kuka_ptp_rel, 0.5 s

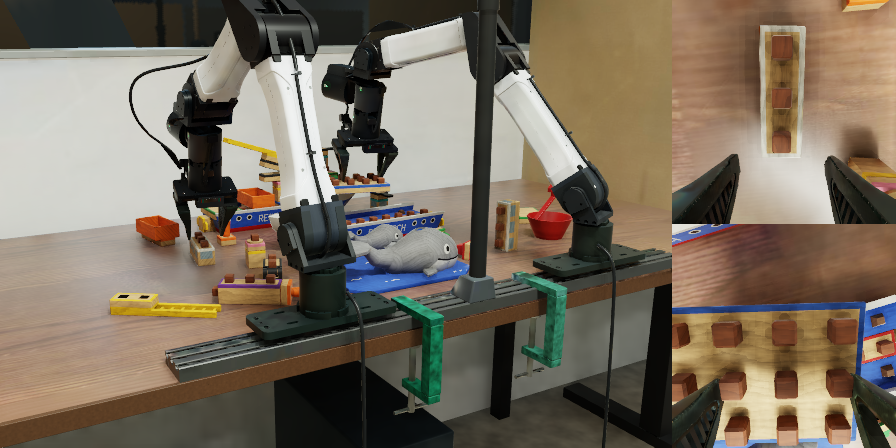R joints 24 128 117 -67 7 37, 447 -70 128, 23 -5 -97, -22 -98 -1, 77. L joints 5 109 73 -39 4 13, 397 284 65, 26 -4 -97, -14 -99 0, 55. Camera -784 651 379, 86 -46 -24, -47 -88 0

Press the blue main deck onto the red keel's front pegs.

R: PTP_REL {A1 3.53, A2 -0.89, A3 -7.74, A4 7.24, A5 -0.53, A6 -5.69}
R: GRIP(64.6)
L: GRIP(55.5)
